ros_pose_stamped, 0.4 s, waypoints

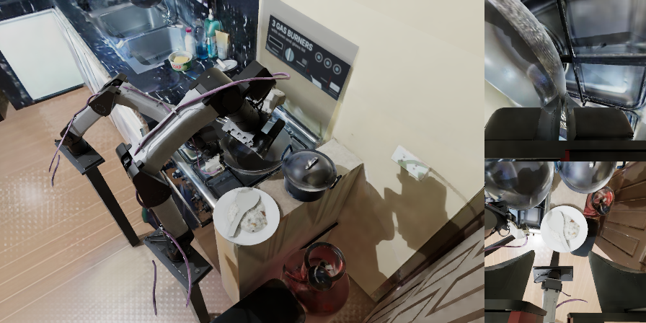R 273 -359 322, 51 -3 -86, -2 -100 2, 87. L 362 -127 26, 42 -30 -86, -76 40 -51, 4. Camera -155 -727 926, 47 44 -77, 69 -73 0
right_pose: {position: {x: 0.2732, y: -0.3589, z: 0.3216}, orientation: {x: 0.964, y: -0.008, z: 0.265, w: 0.014}}
right_gripper: {position: 0.0870}
left_pose: {position: {x: 0.3625, y: -0.1269, z: 0.0259}, orientation: {x: -0.492, y: 0.828, z: -0.245, w: 0.110}}
left_gripper: {position: 0.0043}

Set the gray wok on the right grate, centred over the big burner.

right_pose: {position: {x: 0.2733, y: -0.3590, z: 0.3217}, orientation: {x: 0.964, y: -0.008, z: 0.265, w: 0.014}}
left_pose: {position: {x: 0.3671, y: -0.1143, z: 0.0219}, orientation: {x: -0.494, y: 0.827, z: -0.230, w: 0.136}}
left_gripper: {position: 0.0000}
